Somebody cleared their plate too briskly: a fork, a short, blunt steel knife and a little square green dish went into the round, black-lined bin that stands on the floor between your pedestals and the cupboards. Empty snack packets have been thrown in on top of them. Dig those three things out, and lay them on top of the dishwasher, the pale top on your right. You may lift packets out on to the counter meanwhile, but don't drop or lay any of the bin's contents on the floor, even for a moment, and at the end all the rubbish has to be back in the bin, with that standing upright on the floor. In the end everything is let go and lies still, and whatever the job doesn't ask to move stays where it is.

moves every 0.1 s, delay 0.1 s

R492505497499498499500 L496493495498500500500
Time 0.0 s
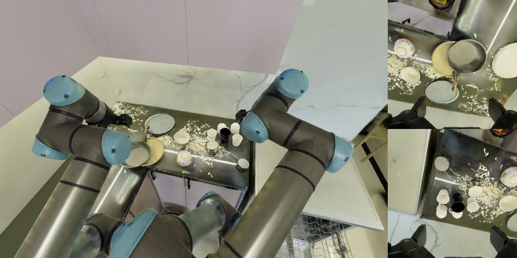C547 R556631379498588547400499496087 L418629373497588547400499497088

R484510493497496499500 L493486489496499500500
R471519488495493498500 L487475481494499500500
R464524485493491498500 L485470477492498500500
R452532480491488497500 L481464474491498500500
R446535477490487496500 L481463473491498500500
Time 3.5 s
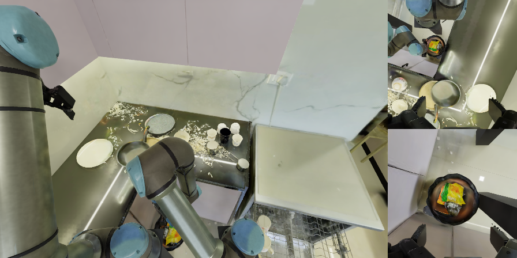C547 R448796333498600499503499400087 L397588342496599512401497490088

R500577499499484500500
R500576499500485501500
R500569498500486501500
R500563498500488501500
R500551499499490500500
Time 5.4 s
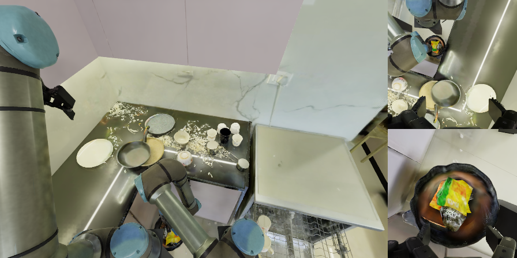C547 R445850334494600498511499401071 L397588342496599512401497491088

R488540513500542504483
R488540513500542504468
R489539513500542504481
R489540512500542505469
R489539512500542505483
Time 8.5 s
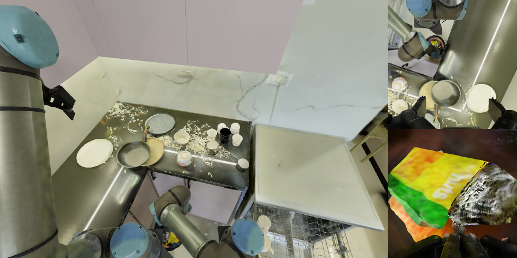C547 R432909339500598480422487438001 L397588342496599512401497491088

R511487496495479498500
R517489497499478501500
R517487498500478501500
R508481498498472505514
R501476498495465508500
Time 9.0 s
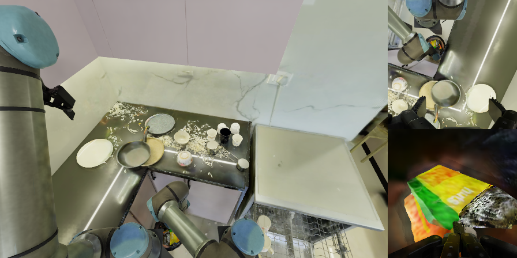C547 R438903336510596474446484418001 L397588342496599512401497491088

R493473495492461512509
R493475493491461513500
R494482490491466512506
R496489489491470510510
R498495486490473510526
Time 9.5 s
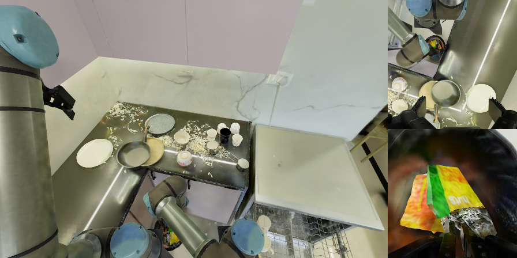C547 R436893333510594468502468405015 L397588342496599512401497491088

R498496484489473511516
R498497481488473512535
R498497480488474512521
R499498487492483508519
R500500494497493504505
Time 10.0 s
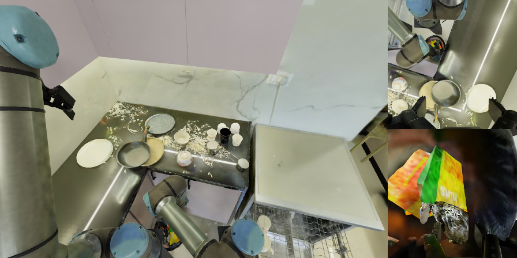C547 R436892325510589456545457422053 L397588342496599512401497491088

hold
hold
hold
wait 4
R496515495499485511500
R491530491499471522500
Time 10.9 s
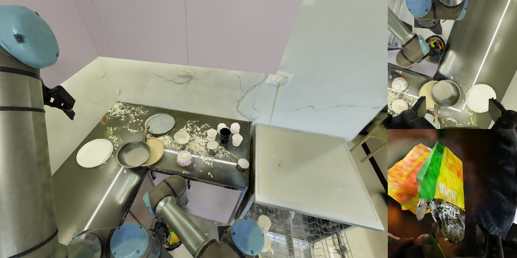C547 R436892324509589455550457425055 L397588342496599512401497491088

R493536491499473520500
R499530495499487509500
R504520499
R505515499500497500500
R507506498499497499494
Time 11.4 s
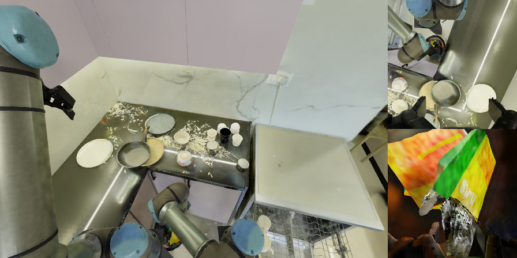C547 R435905321504589455574468442055 L397588342496599512401497491088

R508500497498497498494
R507495496496498497489
R506494498497498496495
R499494503498497498475
R495495507499497500480
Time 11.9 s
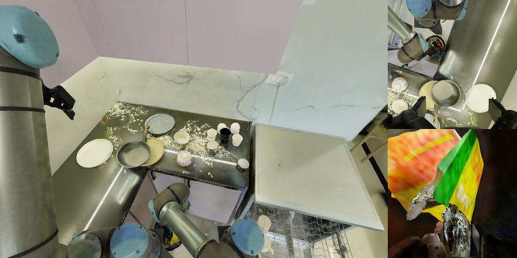C547 R439905319509587452575462446044 L397588342496599512401497491088

R491496509499497501462
R491496509499498501478
R494493508500498501478
R497489505502497501487
R499484504502497501489
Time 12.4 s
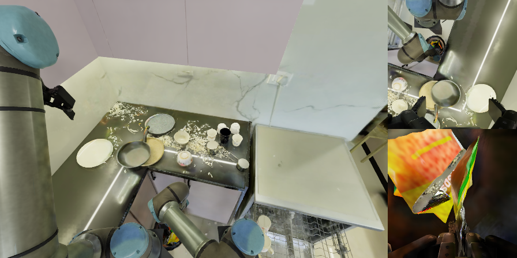C547 R437903322511586451577462449011 L397588342496599512401497491088

R499483503502497502490
R499481505502498501490
R499480507502499500490
R497477509504502500490
R494475509505503502490
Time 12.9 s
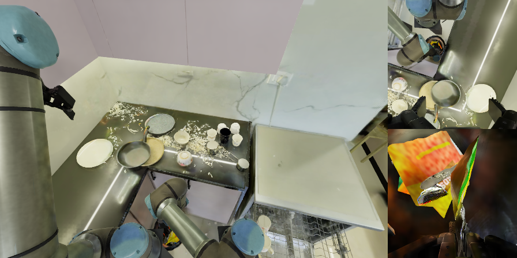C547 R437895323511588454579464450010 L397588342496599512401497491088

R493469508507505504490
R493465507508505506490
R494457505510505508490
R495454505512504510490
R495450505511505508490
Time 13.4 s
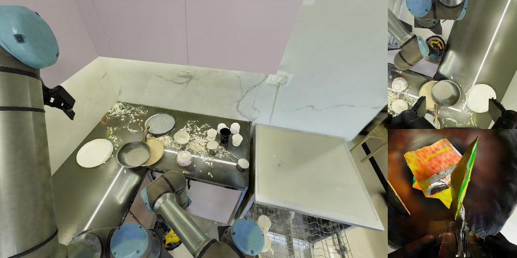C547 R435881325501593464578477441010 L397588342496599512401497491088

R495450505509506507490
R496449505508506506490
R497448505508506506490
R497447506508506506490
R498446506508507505490
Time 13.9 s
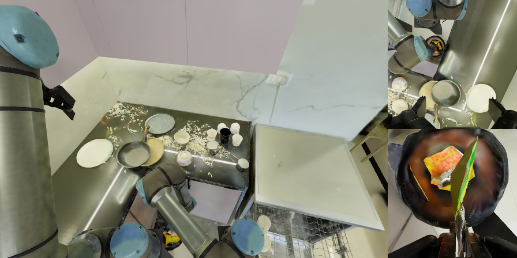C547 R434858326488597478573494432010 L397588342496599512401497491088

R498465504506504504490
R499484503503502501490
R498500501
hold
R498499501
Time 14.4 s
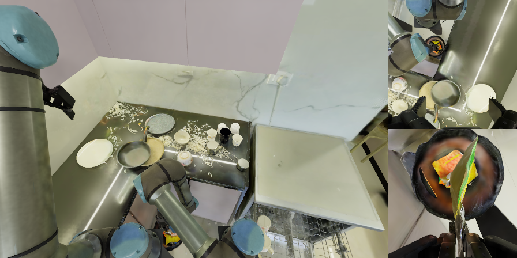C547 R434847327484597484570500429010 L397588342496599512401497491088

R499499501
R499499501
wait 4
R503490502501503498490
R505480504503506496490
R510463506505511493490
R511454507505513492490
R512438508504515492490
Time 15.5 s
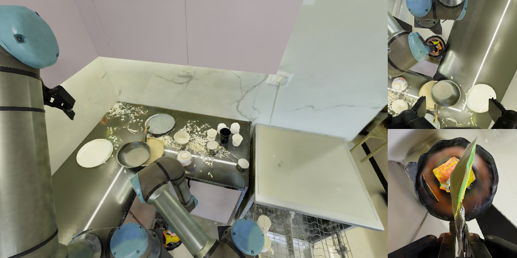C547 R436839329488599490564500423010 L397588342496599512401497491088

R511431508502516493490
R510424507501520494490
R508424507501522496490
R506423507503523495490
R505423507505522494490
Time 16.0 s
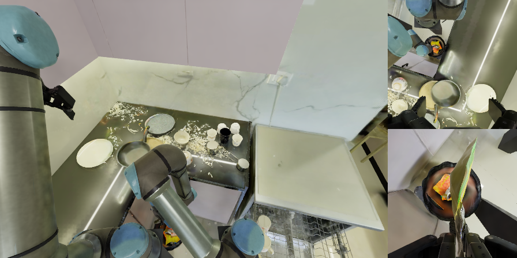C547 R440807332496600495539497408010 L397588342496599512401497491088

R503422506504521495490
R502422505502520498490
R501423505500519500490
R502423506500520500490
R502422506500520500490
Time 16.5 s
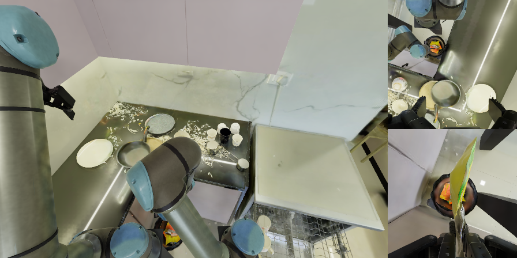C547 R441771335500600500507500400010 L397588342496599512401497491088

R502422505500520500490
R502423505500520500490
R502423506500520500490
R501423507501520500490
R501422507501520500490
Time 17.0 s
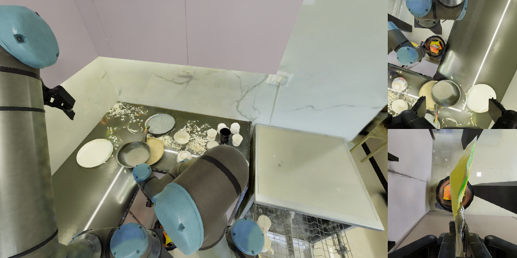C547 R442736337500600499476500403010 L397588342496599512401497491088

R494423505500522500490
R489424503500524500490
R470433498497527505490
R457443494495528510491
R438465488490528519490
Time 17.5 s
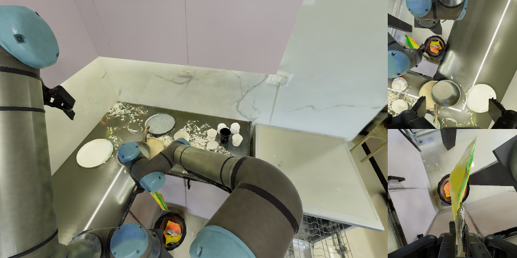C547 R436703338497600499443497418010 L397588342496599512401497491088

R430479485488527525490
R424499482488525527490
R425509481488522525490
R425517481489520522490
R425517481489520522490
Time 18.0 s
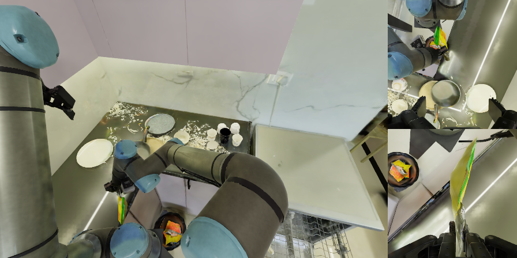C547 R403697331459591490424460449010 L397588342496599512401497491088

R427519482490520522490
R430521482489520523490
R449529486492514516490
R465537490495509509490
R485536496499503502491
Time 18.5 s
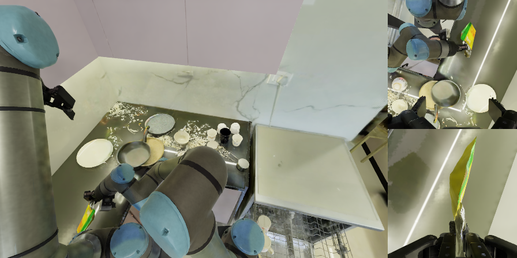C547 R374706323430572494431431478010 L397588342496599512401497491088

R493533499
R500524500
R501522499
R501512499
R501507499
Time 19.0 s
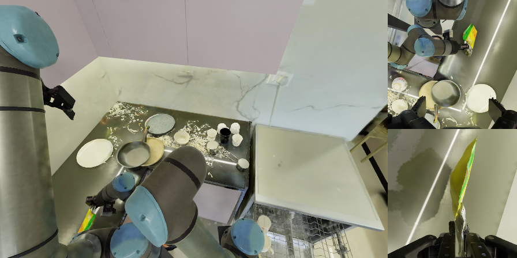C547 R371718323429571495432430480011 L397588342496599512401497491088

R500502500
R500502500
R500502500
R501502500
hold
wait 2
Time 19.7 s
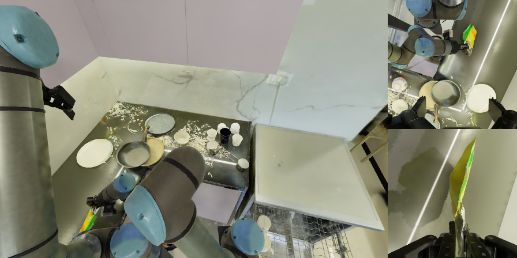C547 R371719323429571495431430480010 L397588342496599512401497491088

hold
R500500500500500500514
R500500500500500500513
R501499500500500501526
R501499500500500500517
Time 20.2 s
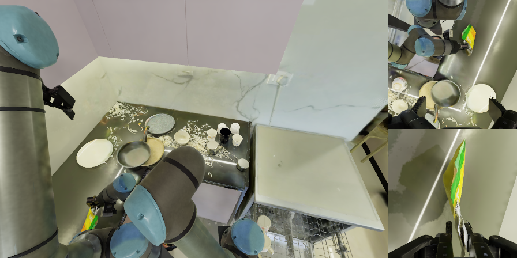C547 R371719323429571495431430480021 L397588342496599512401497491088

R509492501500500500512
R516485502
R533476504499502498500
R544475505498504495500
R562481508497510486500
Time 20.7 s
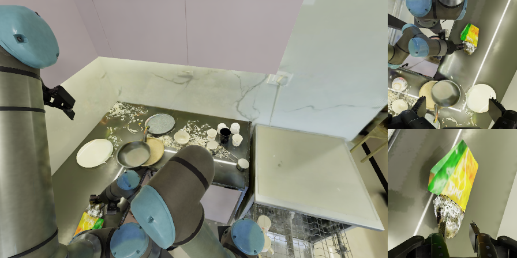C547 R379714324431572495430431482035 L397588342496599512401497491088

R572490511496515478500
R580496513495519473500
R581498513494519474500
R581503512494520473495
R581507512494520472495
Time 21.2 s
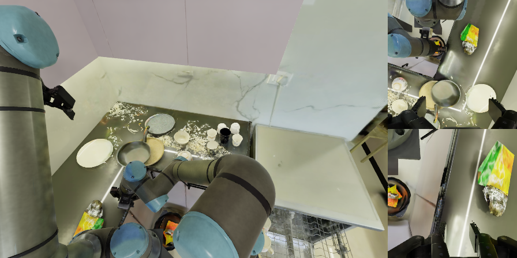C547 R412711329460592502409460506035 L397588342496599512401497491088

R576521512493523470493
R570532512493524470500
R554552509495526480500
R541564507498526491500
R524575503500525500500
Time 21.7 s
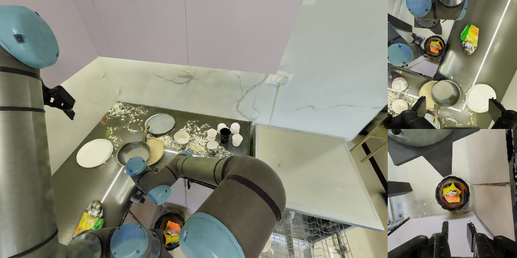C547 R443725334500600500409500542028 L397588342496599512401497491088

R514577502500523500500
R504579500500521500500
R501580500500520500500
R501581500500520500500
R501580499500520500500
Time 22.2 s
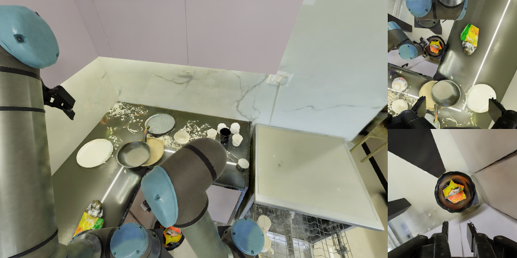C547 R448760335500600500429500571028 L397588342496599512401497491088

R500580499500520500500
R499579500500520500500
R500580499500520500500
R501580499500520500500
R502580497500520501500
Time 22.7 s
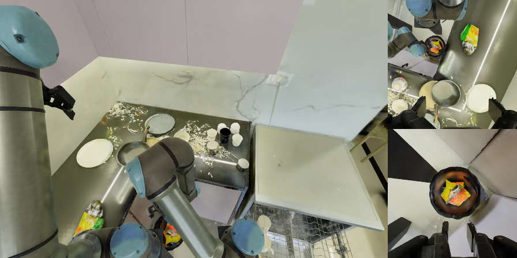C547 R448797334501600500455501589028 L397588342496599512401497491088

R503580497500520501500
R504580495502520503500
R505580495503520505500
R507579492505520508500
R508578492505519508500
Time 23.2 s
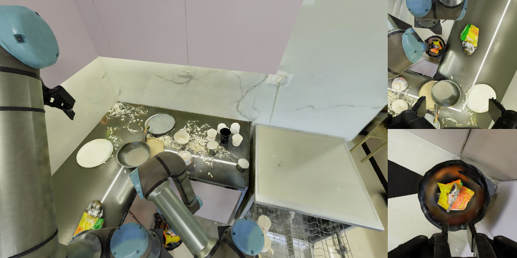C547 R450833332496600503484497599028 L397588342496599512401497491088

R510578489506519508500
R510578490506519508500
R511578490506520508500
R510577490506520508500
R505571495504515506500
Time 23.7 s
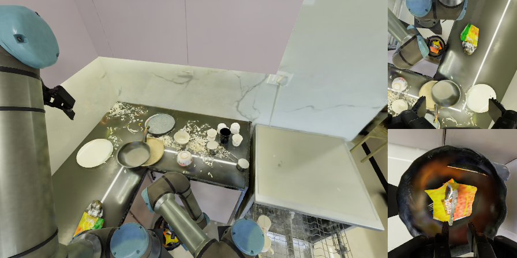C547 R455869328486598514516488598028 L397588342496599512401497491088

R501567498502510505500
R495561505501504503500
R494560507
R492550509
R493544508
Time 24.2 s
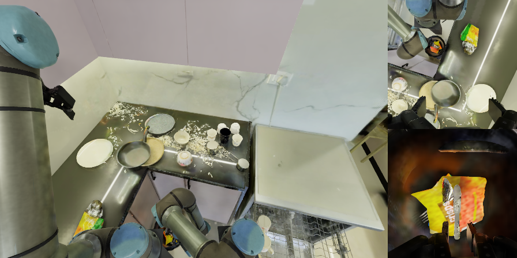C547 R454898329482597519528486595028 L397588342496599512401497491088

R496524504
R498510502
hold
hold
hold
